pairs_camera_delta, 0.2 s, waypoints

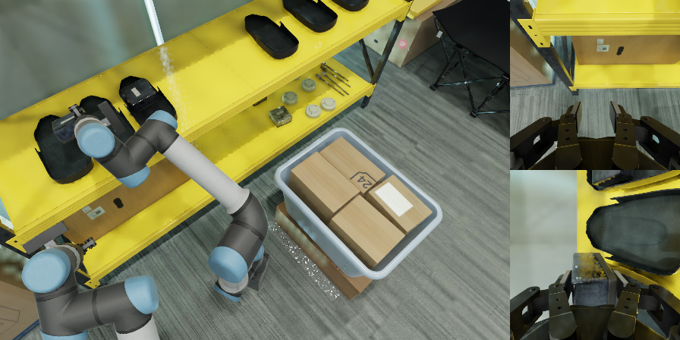R -513 -144 1002, -51 -27 81, 37 78 50, 47. L -486 225 898, -31 12 94, 78 -54 33, 35. Camera 1503, 0 -52 -86

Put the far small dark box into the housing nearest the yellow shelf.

R: position x=-91 y=+9 z=+5 rotation rx=-2.9 ry=-2.4 rz=-0.7 grip=-40 | L: position x=+0 y=+1 z=+0 rotation rx=+0.0 ry=+0.0 rz=+0.0 grip=-1
